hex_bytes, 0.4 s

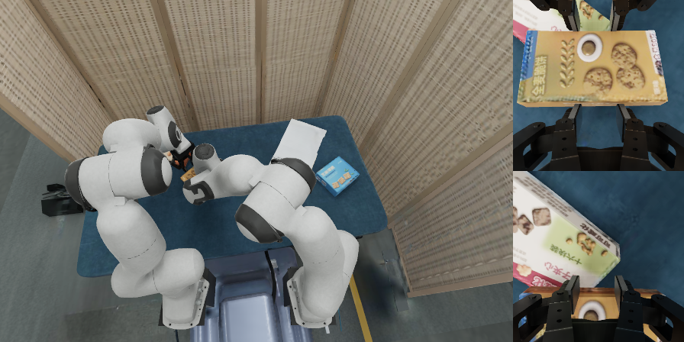R -224 1055 551, -16 98 15, -67 1 -74, 36. L -308 1028 619, 19 97 -16, -67 1 -74, 35. Camera 1135, 1 87 50, 100 -1 0

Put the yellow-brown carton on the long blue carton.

99968676E7A28126E595A9C26E286F8517F76D395A
